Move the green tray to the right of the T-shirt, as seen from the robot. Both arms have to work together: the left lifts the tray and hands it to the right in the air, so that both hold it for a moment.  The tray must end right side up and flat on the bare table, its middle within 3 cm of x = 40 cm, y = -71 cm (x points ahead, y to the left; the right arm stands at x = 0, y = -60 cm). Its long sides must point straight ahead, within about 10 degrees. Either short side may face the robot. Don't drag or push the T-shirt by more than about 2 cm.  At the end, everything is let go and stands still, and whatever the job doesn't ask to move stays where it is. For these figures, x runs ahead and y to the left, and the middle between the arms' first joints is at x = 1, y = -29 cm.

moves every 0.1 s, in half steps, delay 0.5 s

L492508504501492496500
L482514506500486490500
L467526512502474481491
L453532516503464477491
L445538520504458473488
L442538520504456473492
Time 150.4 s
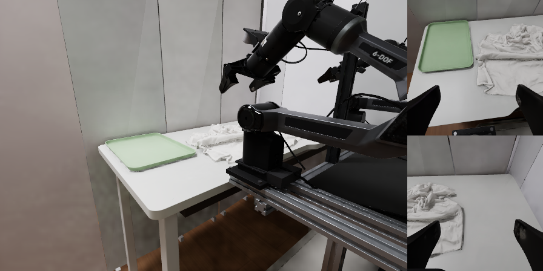C515 R640498485448548571580498560100 L527505388457559568585500553100

L441538519504454473490
L442536517506454474493
L442538517507456472490
L445538517508456471493
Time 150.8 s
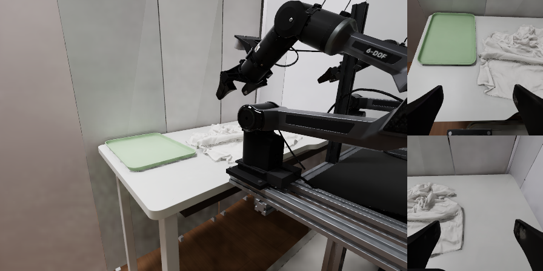C515 R640498485448548571580498560100 L523509390455563563577492563090

L445538517510456472490
L445540517510456472492
L446542516509456474489
L446542513507456475493
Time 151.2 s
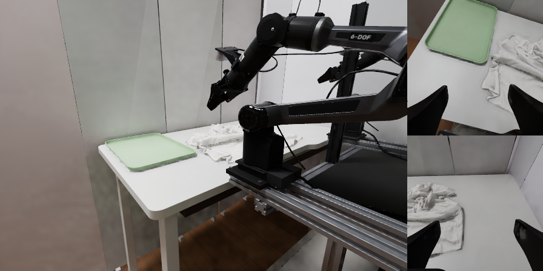C515 R640498485448548571580498560100 L513516393450571550555481582075

L444542511507454475490
L444544511507454475493
L444546511509454476489
L442544512509454476492
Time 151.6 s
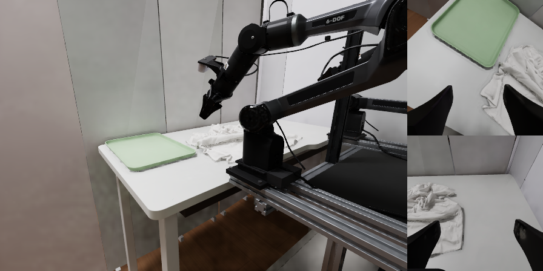C515 R640498485448548571580498560100 L506522396452576542533471590064

L440540513510454478490
L439540515510454478493
L439542515511456480489
L443538513509458482492
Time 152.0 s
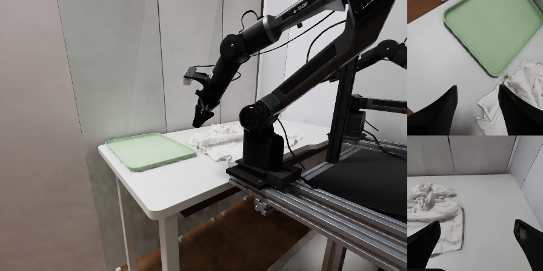C515 R640498485448548571580498560100 L498529398455583533505466594051

L457530512509466486500
L463522511509472489494
L467520509508476491494
L468518508505478491500
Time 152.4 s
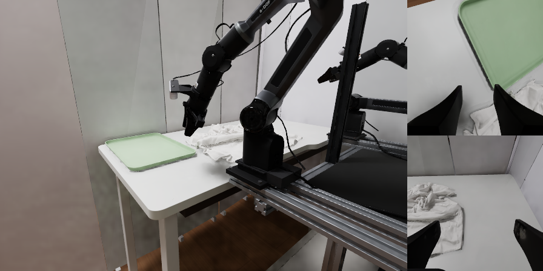C515 R640498485448548571580498560100 L490537399460588524478465591038

L472516509505480494500
L477514507505482494500
L482508503503488497500
L482508503503490497500
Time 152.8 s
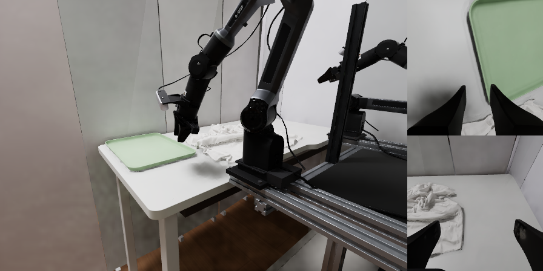C515 R640498485448548571580498560100 L483543401464591520460465585028

L482508503503488497500
L481510505504488495500
L482508503503488497500
L485506503501492498500
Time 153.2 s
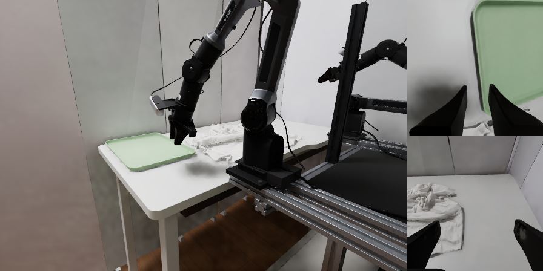C515 R640498485448548571580498560100 L480546402467592519450466580027

L490502502503494500500
L492500501
L493500502
L493500502
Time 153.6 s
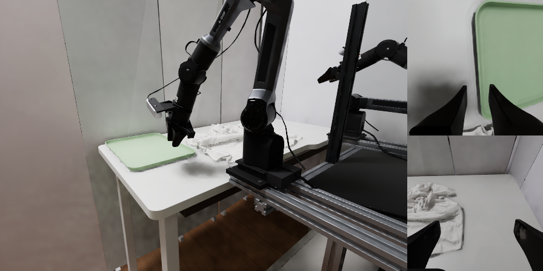C515 R640498485448548571580498560100 L478547403468593518446467577027

L493500502
L496500502
hold
hold
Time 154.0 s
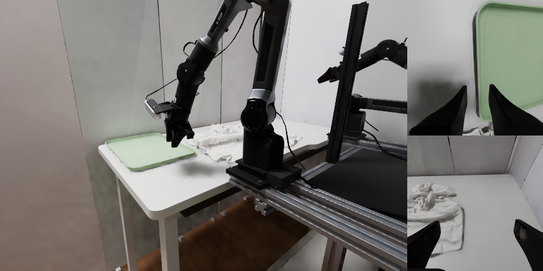C515 R640498485448548571580498560100 L478548403468593517444467576027

hold
L496516505499502492500
L493532512500502484500
L491548518499504479500
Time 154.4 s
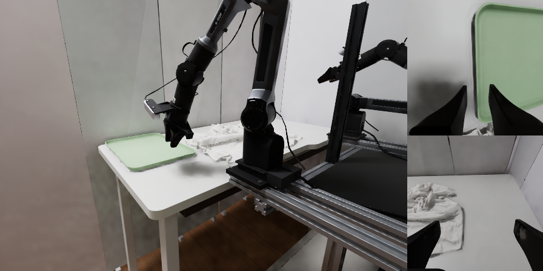C515 R640498485448548571580498560100 L477548403468593518443466575027

L493554518499504476500
L499546514499504479500
L501538511498504483500
L504532508499502489500
L503528505499502492500
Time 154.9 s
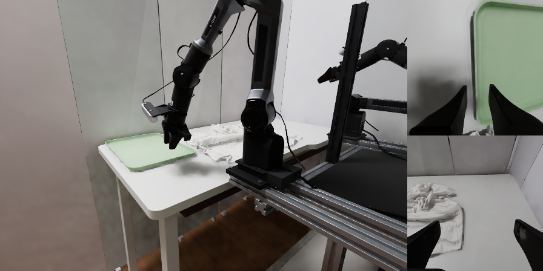C515 R640498485448548571580498560100 L475551404472594518442468575027

L505522504499502494500
L499518504
L497516503
L497516503
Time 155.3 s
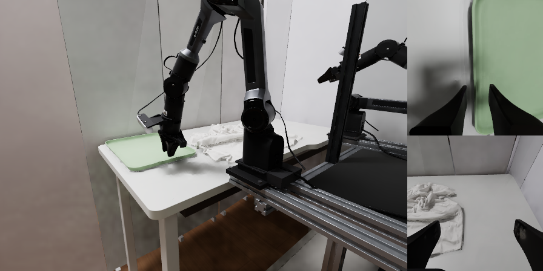C515 R640498485448548571580498560100 L473558407481597518440474576027

L499516504
L499514504
L499510504
L500504503
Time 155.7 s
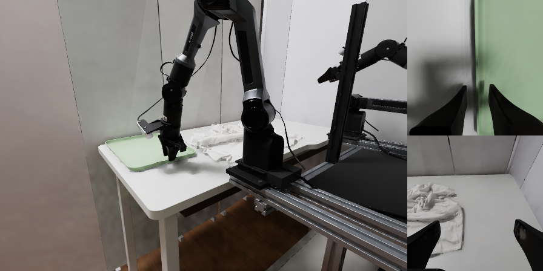C515 R640498485448548571580498560100 L474562407484597518440476577027

hold
hold
hold
L502500501501500498473
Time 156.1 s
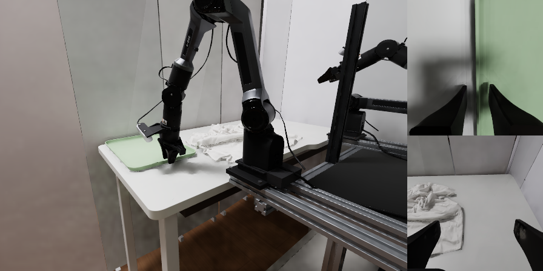C515 R640498485448548571580498560100 L473564408484597518440476576027

L502500501501500498473
L502500501500500500487
L503500500498502499493
L503500500498500499493
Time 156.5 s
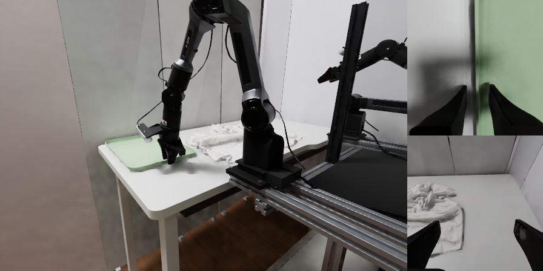C515 R640498485448548571580498560100 L473565408484597518440476576027

L503500500498500499493
L504502498
L504502498
L504502498
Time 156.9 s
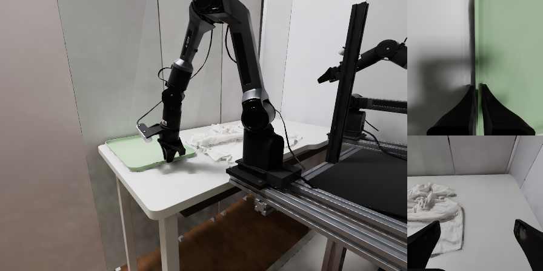C515 R640498485448548571580498560100 L473565408484597518440476576008

L504500498
hold
L504478498507500503493
L503452497514500509493
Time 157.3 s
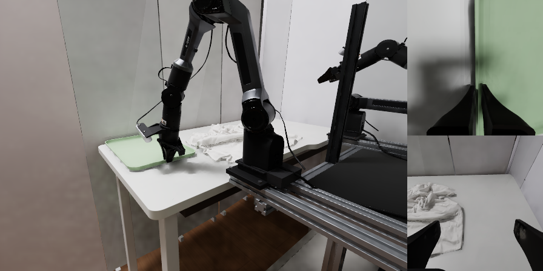C515 R640498485448548571580498560100 L473565408484597518440476576008

L504426498520502516493
L504412498523502519494
L513412487525502520495
L515410479527502524495
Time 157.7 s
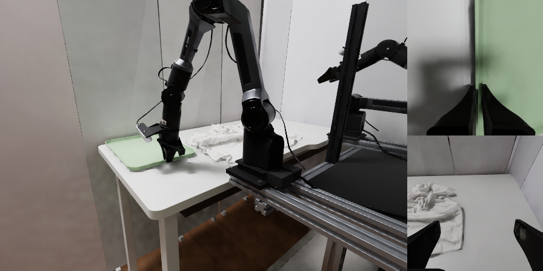C515 R640498485448548571580498560100 L473564408484597518440476576008

L507434482520500519495
L516446471516500518495
L526452459516498518495
L531454456516500518495
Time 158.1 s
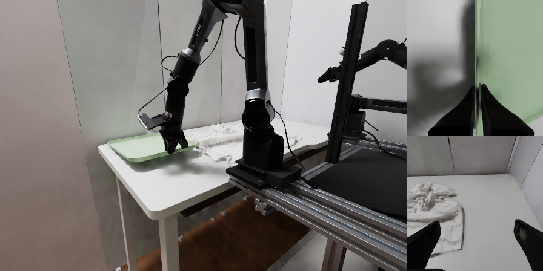C515 R640498485448548571580498560100 L475555407479594527442466574006

L541450466519510518495
L549448478520520519495
L551454508517536517495
L546464535514546511495
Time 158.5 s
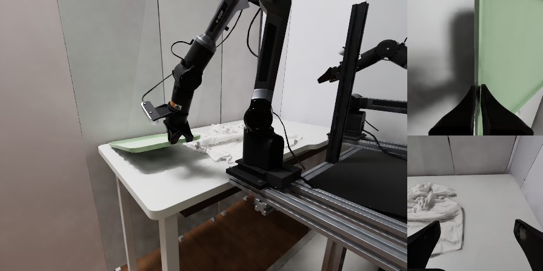C515 R640498485448548571580498560100 L479546402472589537445454569006

R486506504491498498495 L539474557511552509495
R472512509483496496495 L532478565508554506495
R453520516469492493488 L527480571507554508495
R438524522462490493491 L524480571506552505495
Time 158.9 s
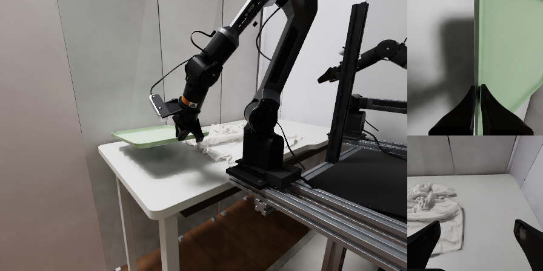C515 R640498485448548571580498560100 L487540395468583545451445567006

R430524526459490493486 L524482571506552505495
R429522527458490494491 L524482571507552503495
R428522529457488496486 L526482573507554503495
R429522530457488496491 L528482574507554503495
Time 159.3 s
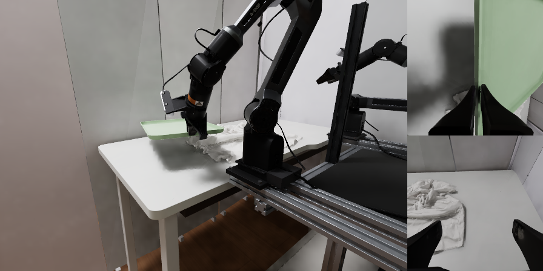C515 R638500486449554567579500561093 L495538402481581555471441576006

R431524531456488498486 L530482574507554503495
R431526534456488498490 L532482575507552501495
R431528534454488499486 L533482573507552501495
R431530534456486500491 L533482573508552499495
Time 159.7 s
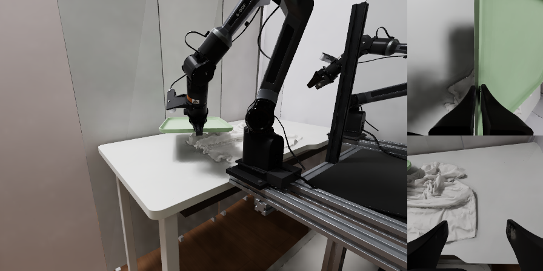C515 R628506489449572547576512564076 L500537411497581559493441581006

R431532534455486502486 L534482572508552499495
R432534530453484501490 L534482572508554499495
R435536527453484501486 L536482570508552499495
R443536523455486502491 L534482563508548499495
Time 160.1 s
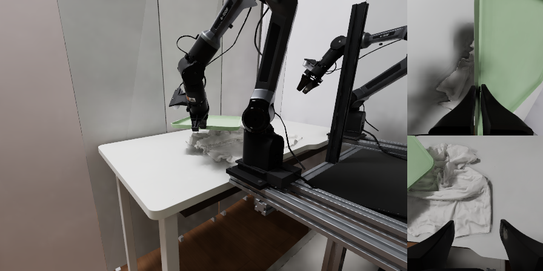C515 R617511493450583522572527564059 L504537421514581557517441579006

R456524516466488504495 L528482551507538498495
R464518512471490504491 L524482543507532498495
R470516512475492503491 L523482539508526496495
R474514510477492502495 L521482535508524496495
